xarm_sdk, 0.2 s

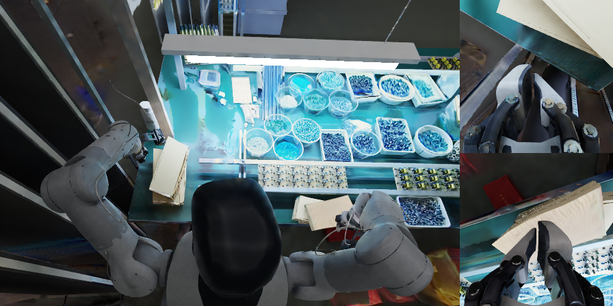R 202 -436 148, 2 7 -100, 29 95 7, 0. L 454 374 186, 24 1 -97, -84 -49 -21, 0. Camera -88 0 1198, 50 1 -87, 4 -100 2
right.set_servo_cartesian([202.4, -436.1, 148.3, 176.1, -0.3, 163.1])
right.set_gripper_position(0)
left.set_servo_cartesian([454.3, 374.2, 186.0, -167.6, -6.1, -61.1])
left.set_gripper_position(0)

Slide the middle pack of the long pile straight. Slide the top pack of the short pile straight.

right.set_servo_cartesian([193.5, -435.8, 140.1, 177.4, -0.1, 169.6])
left.set_servo_cartesian([454.0, 382.0, 180.8, -167.5, -6.2, -60.7])
